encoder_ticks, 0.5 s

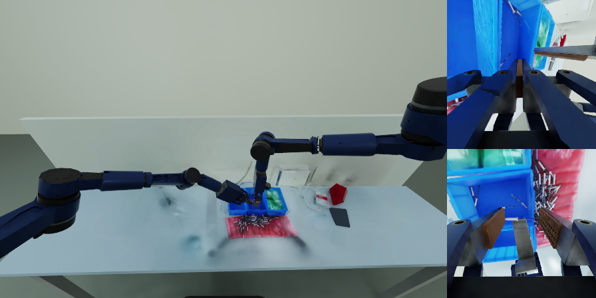R joints 1 70 -72 -82 -75 -19, 496 -153 98, 0 0 -100, -99 12 0, 46. L joints 17 82 -52 39 -24 157, 499 -128 81, 12 -77 -63, 10 -62 78, 0. Torso joints 30. Base. Camera 18 1 696, 84 0 -54, 0 -100 0
2055,2839,1232,1112,1198,1836,46,2243,2983,1458,2492,1776,3833,0,30,0,0,2048

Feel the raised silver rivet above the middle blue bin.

2067,2830,1234,1127,1193,1767,41,2227,2994,1465,2503,1771,3811,0,30,0,0,2048
